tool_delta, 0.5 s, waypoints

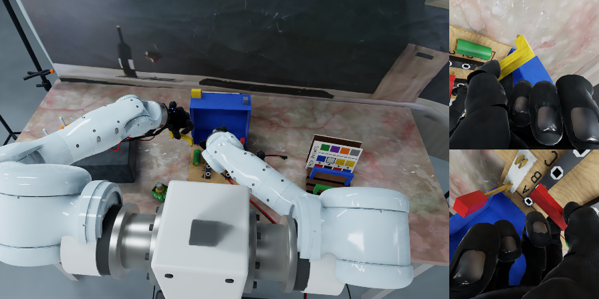R -2 851 664, 0 100 -5, -2 -5 -100, 8, tips -21 -132 200, 0 -150 183, -7 -127 124, 12 -123 117, 18 -112 91. L -119 795 710, 23 96 -12, 45 0 89, 9, tips 1 137 205, 12 143 191, 4 121 123, 13 120 110, 28 119 94. Camera 915, 2 77 64, 100 -3 0

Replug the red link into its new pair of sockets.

R500476514493500500494t500500500i500500500m500500500 L500500500500500500494t500500500i500500500r500500500
